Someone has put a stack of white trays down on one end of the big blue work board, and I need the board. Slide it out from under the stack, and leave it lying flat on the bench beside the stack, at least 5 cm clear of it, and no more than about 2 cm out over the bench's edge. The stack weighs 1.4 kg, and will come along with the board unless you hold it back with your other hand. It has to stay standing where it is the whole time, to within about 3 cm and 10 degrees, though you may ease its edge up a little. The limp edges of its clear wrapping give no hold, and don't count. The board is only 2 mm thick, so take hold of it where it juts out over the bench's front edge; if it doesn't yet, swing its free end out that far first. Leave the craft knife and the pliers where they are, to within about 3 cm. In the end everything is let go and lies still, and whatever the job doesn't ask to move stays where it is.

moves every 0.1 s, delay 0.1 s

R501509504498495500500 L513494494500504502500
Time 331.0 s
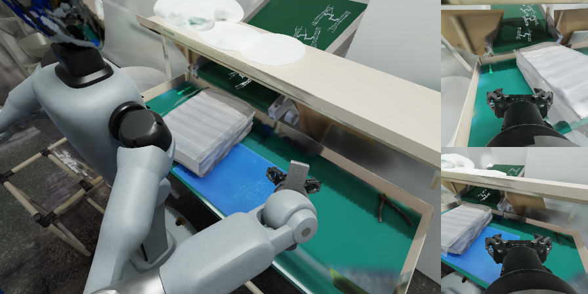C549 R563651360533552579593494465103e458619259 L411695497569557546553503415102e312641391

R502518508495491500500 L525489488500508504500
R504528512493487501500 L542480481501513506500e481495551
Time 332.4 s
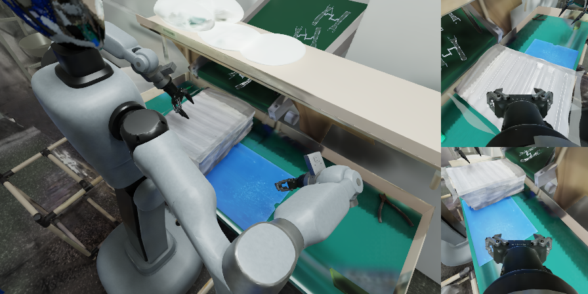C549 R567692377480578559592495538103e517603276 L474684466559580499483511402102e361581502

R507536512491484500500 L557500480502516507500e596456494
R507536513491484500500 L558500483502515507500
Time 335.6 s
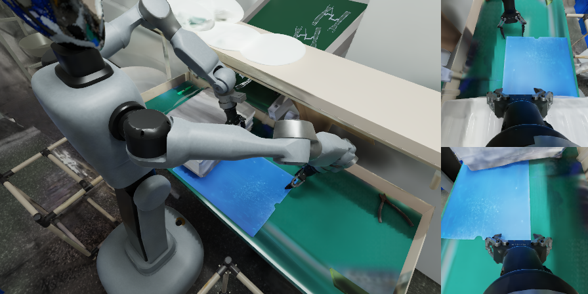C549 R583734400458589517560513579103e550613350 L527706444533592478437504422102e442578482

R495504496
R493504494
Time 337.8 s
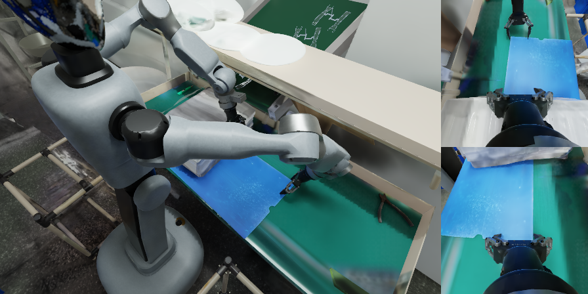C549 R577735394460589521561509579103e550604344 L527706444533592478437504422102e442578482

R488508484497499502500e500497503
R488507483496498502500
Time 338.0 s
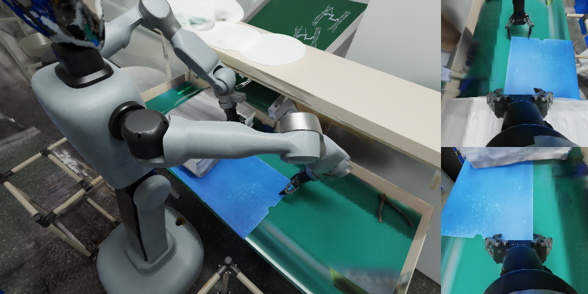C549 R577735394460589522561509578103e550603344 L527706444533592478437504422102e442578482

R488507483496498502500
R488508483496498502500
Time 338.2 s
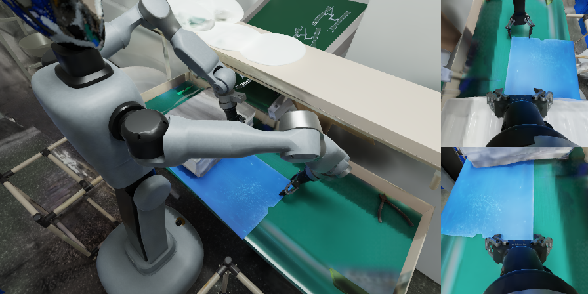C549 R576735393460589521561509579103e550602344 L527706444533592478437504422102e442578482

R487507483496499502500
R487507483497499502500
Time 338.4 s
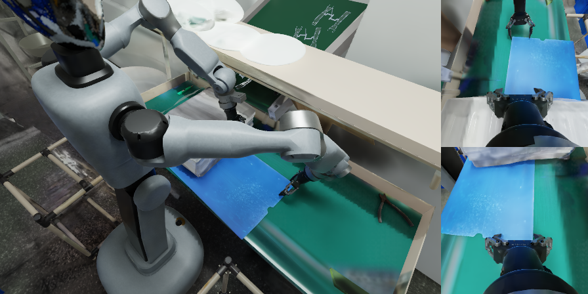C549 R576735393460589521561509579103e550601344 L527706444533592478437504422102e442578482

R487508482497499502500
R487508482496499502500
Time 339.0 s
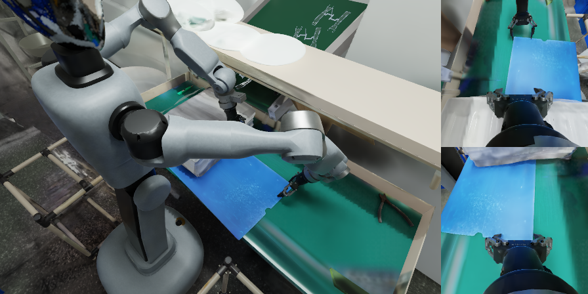C549 R574735391460589521561509579103e550600341 L527706444533592478437504422102e442578482

R489508484497499502500
R490508485496499502500
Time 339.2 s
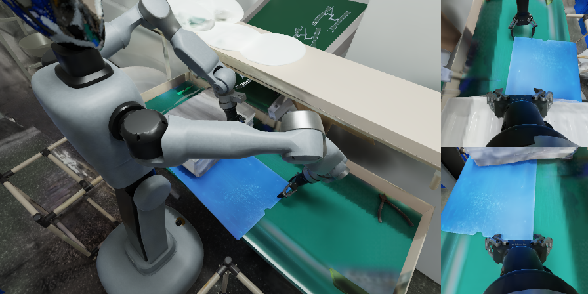C549 R574735391460589521561509579103e550600341 L527706444533592478437504422102e442578482

R490508485496499502500
R490507485496499502500
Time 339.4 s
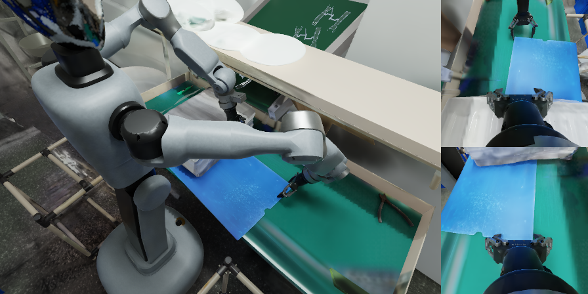C549 R574735391460589521561509579103e550600341 L527706444533592478437504422102e442578482

R500500500500500500500
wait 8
R503492502
R506484505
R501464501502501497500
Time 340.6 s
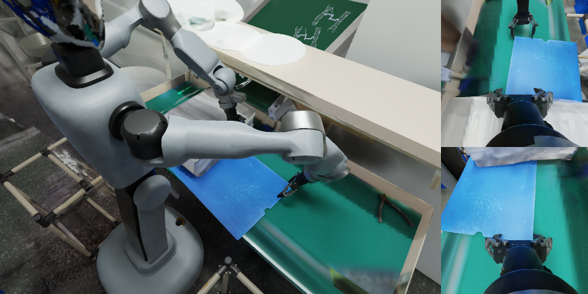C549 R574733391459589520560510579103e550598340 L527706444533592478437504422102e442578482

R495448496504503493500
R479458487508505489500
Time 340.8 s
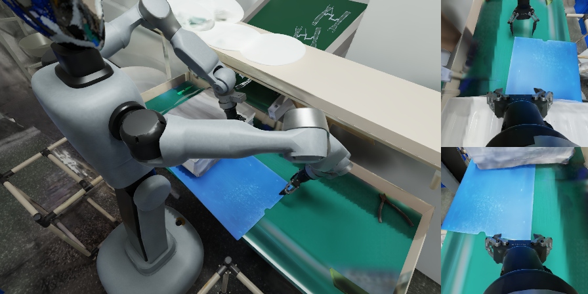C549 R575726389463591521562507578103e549592334 L527706444533592478437504422102e442578482

R466475482511505486500
R457487478511505488460
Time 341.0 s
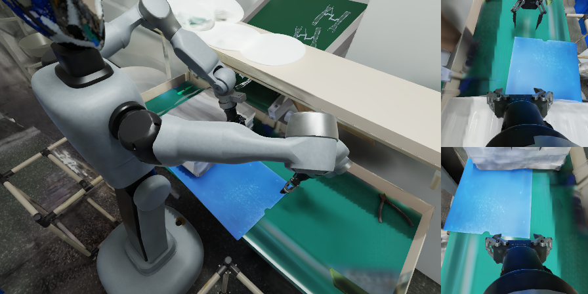C549 R573719385475593527565496576103e544585318 L527706444533592478437504422102e442578482

R460490485512504488460e443547393
R463492492511502490460e423601397
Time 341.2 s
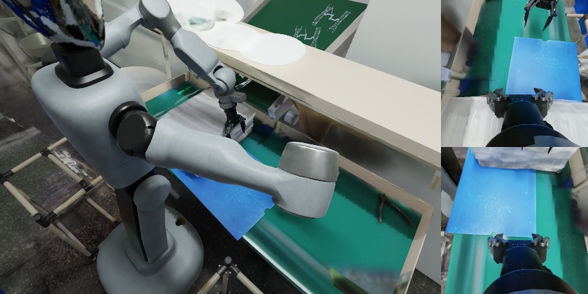C549 R566718379486594532566485574084e534589298 L527706444533592478437504422102e442578482

R473492501510504494470
R482487498512507490482
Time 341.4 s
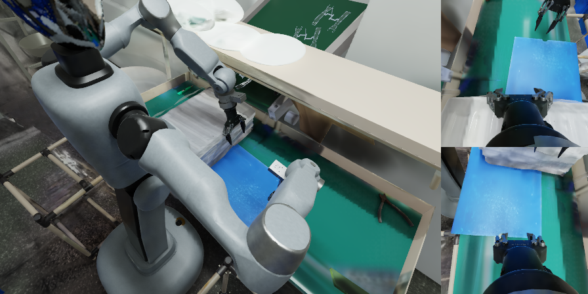C549 R559718375492593537565477572058e519608279 L527706444533592478437504422102e442578482

R474489482512507484491
R458493472513508483500
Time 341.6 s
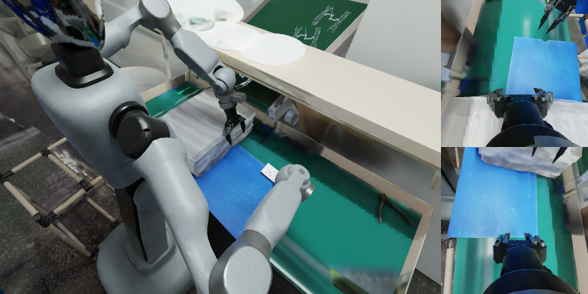C549 R557716374503590544565465567046e501623270 L527706444533592478437504422102e442578482

R457490471514507482500
R457491470513507482500
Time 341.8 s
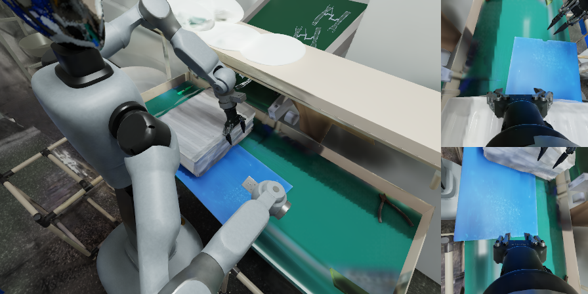C549 R550715368518584551562450560045e475630264 L527706444533592478437504422102e442578482

R458493468512508483500
R457494468512508483500
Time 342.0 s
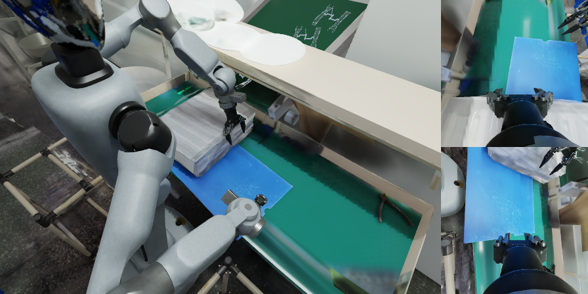C549 R542713362532575557556436553045e450628263 L527706444533592478437504422102e442578482

R459495467512508484500
R459497467512508485500e434463524
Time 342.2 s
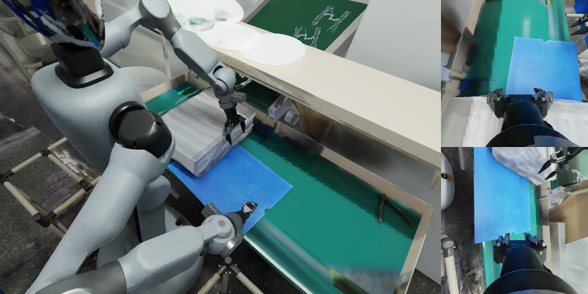C549 R535711356545564562548424544045e429622267 L527706444533592478437504422102e442578482

R462500465511508484500e456466519
R460503464510508485500
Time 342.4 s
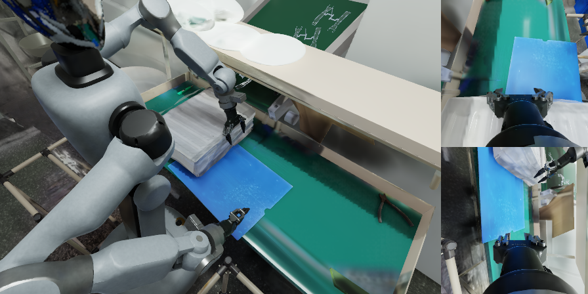C549 R528708350556551565539414534045e416616272 L527706444533592478437504422102e442578482

R461508463511509485500
R462513464511509484500e491508509
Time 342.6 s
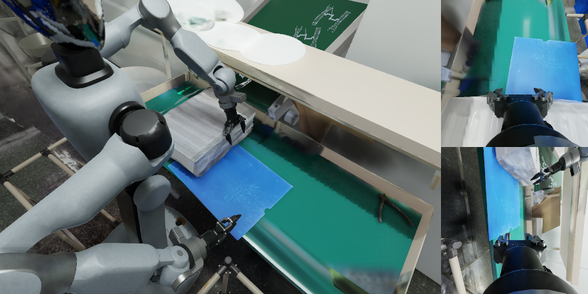C549 R521707344565538566529408526045e409613276 L527706444533592478437504422102e442578482

R470530471511508483500e510534500
R475544480511506484500
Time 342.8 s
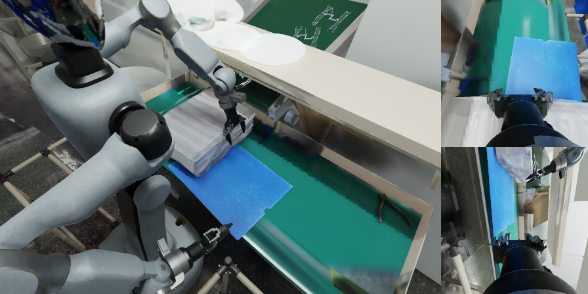C549 R514709337573523564517403516045e407616279 L527706444533592478437504422102e442578482

R492556493508505488500
R505562502505505492500e534570509
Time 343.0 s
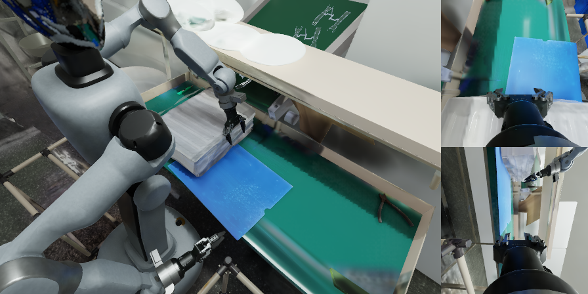C549 R510717334577510562506401508045e410629280 L527706444533592478437504422102e442578482

R518542513503502496500e538547499
R523526521
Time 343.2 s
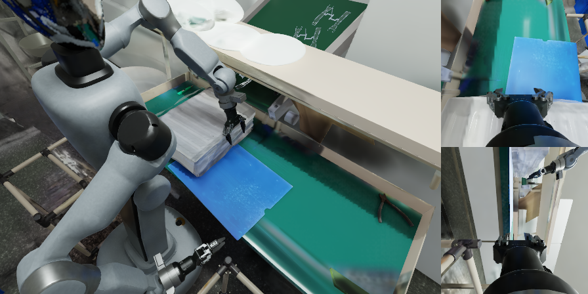C549 R512728335580504560501400505045e416641282 L527706444533592478437504422102e442578482

R525508520
R523500518e520509493
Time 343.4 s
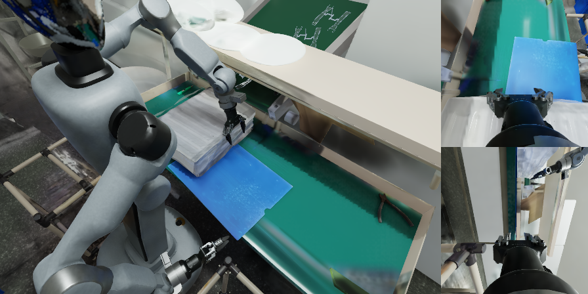C549 R517732339579505560502400505045e421646282 L527706444533592478437504422102e442578482

R514497511e517503492
R505497508
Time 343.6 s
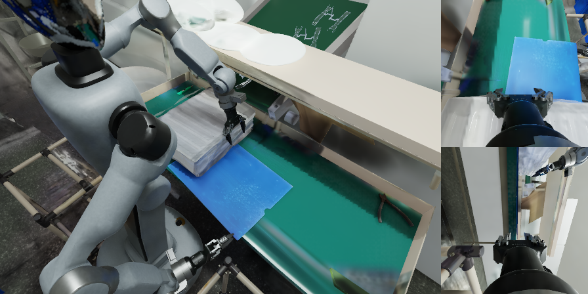C549 R520733341580504560502400505045e424647281 L527706444533592478437504422102e442578482

R501499503
R502498502
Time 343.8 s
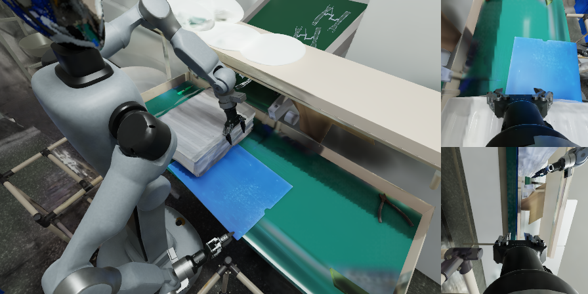C549 R521733342579504561502400505045e425647280 L527706444533592478437504422102e442578482

R502498501
R502498501
R502499501
R501499501
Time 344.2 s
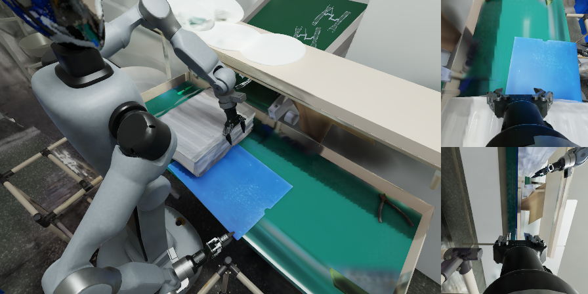C549 R521732342579504561501400505045e425647280 L527706444533592478437504422102e442578482

hold
hold
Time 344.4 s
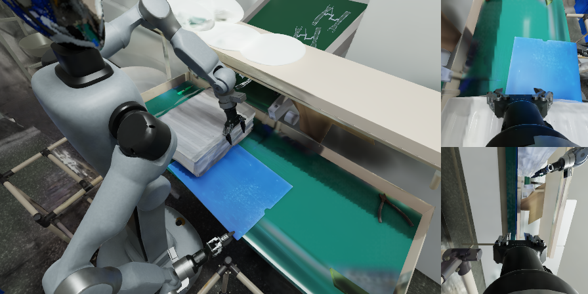C549 R521732342579504561501400505045e425647280 L527706444533592478437504422102e442578482

hold
R502500502500500500481
R503500503500500500481
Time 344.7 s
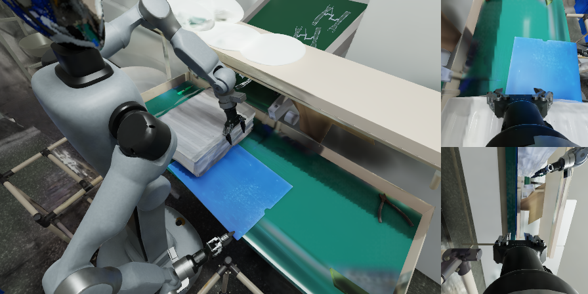C549 R521732342579504561501400505042e425647280 L527706444533592478437504422102e442578482

R502500503500500500461
R501500501500500500470e506500496
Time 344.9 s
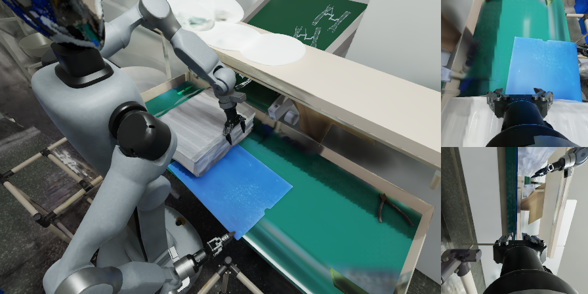C549 R522732343580504561501400505023e425647280 L527706444533592478437504422102e442578482

R500500501500500500483e506499496
hold
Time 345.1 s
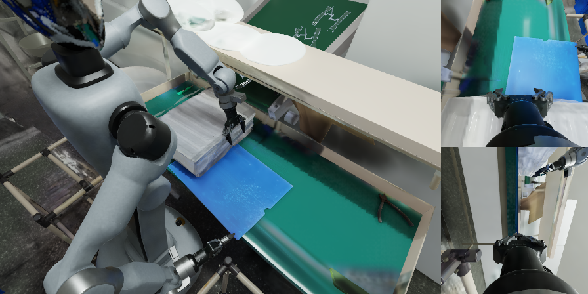C549 R522732343580504560501400505003e426647280 L527706444533592478437504422102e442578482

hold
hold
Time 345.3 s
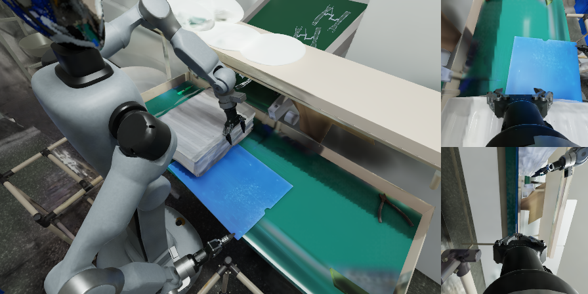C549 R522732343580504560501400505003e427647279 L527706444533592478437504422102e442578482

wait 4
R503498498
R506495494
R512493489
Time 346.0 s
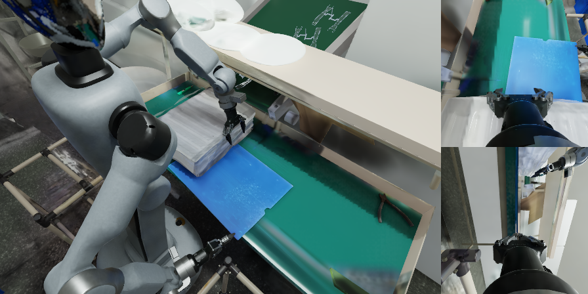C549 R522732343579504561501400505003e427647279 L527706444533592478437504422102e442578482

R516492483e515492488
R521493476e518493487
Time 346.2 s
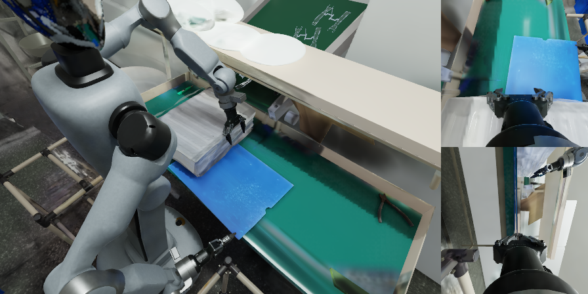C549 R524731342579504562502400504003e429646277 L527706444533592478437504422102e442578482

R521496476
R522498474
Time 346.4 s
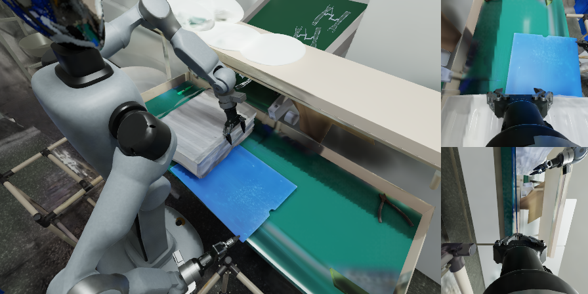C549 R527730339578504562502400504003e432645275 L527706444533592478437504422102e442578482

R525498471499503499498 L499501501
R527498471499503499498 L498502502
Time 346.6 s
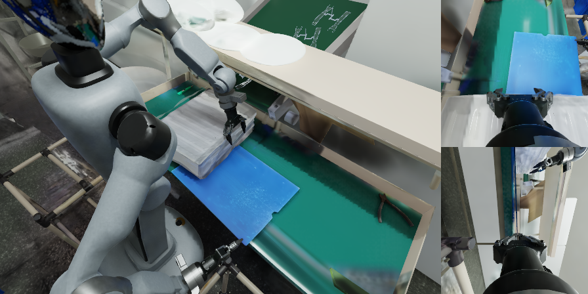C549 R530730335578504562502400504003e434644274 L527706444533592477437504422102e442578482

R527498471499503499498 L498502502
R526498471499503498498 L498502502
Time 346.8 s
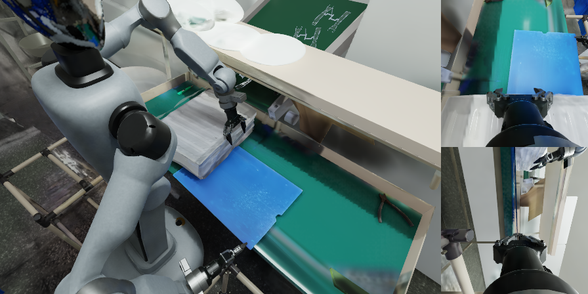C549 R534730332578504562502400504003e436644273 L527706444533592477437504422102e442578482

R526498470500503498498 L498502502
R527498470 L498502502
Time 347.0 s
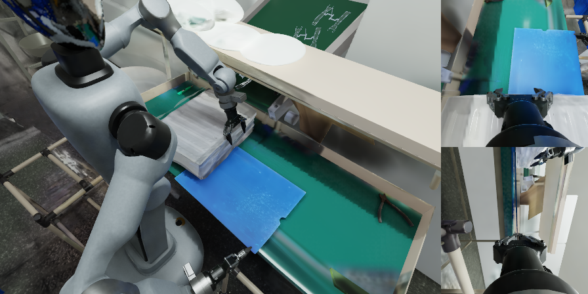C549 R537730328578504562502400504003e439645272 L527706444533592477437504422102e442578482

R527498470499503499498 L498502502
R526498471 L498502502
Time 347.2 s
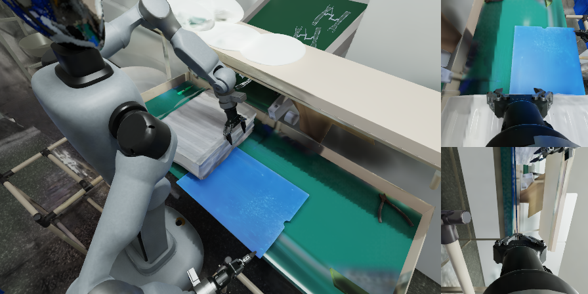C549 R542730324578504562502400504003e442645272 L527706444533592477437504422102e442578482

R526498470499503499498 L498502502
R526498469499503499498 L498502502
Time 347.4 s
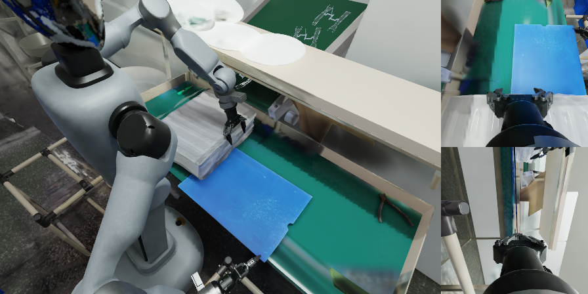C549 R545730320578504562502400504003e444646271 L527706444533592477437504422102e442578482

R526497470499503499498 L499501501
R527497469499503498498 L499501501
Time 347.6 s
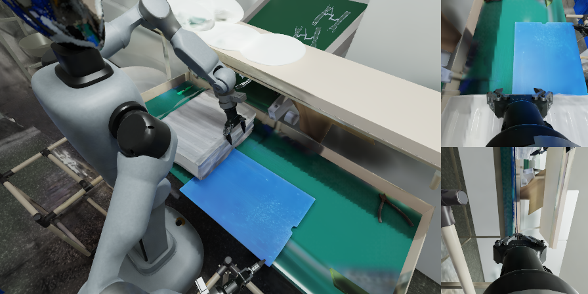C549 R549730317578504562502400504003e447646271 L527706444533592477437504422102e442578482

R526497469499503498498
R529498465499503499498
